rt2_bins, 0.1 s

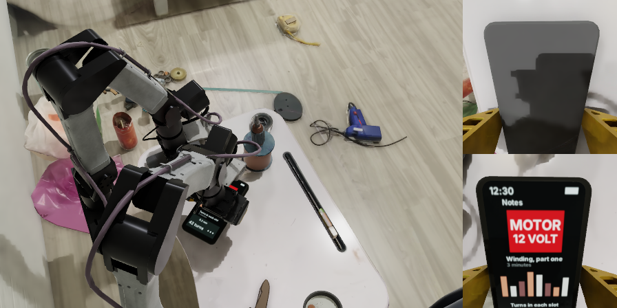R 235 64 332, 14 11 -98, 62 -79 0, 84. L 211 243 278, 11 1 -99, 4 -100 -1, 76. Camera 73 -411 1346, 20 49 -85, 92 -38 0

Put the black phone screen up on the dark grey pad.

0 128 128 128 128 128 128 139 127 128 126 127 130 128 145
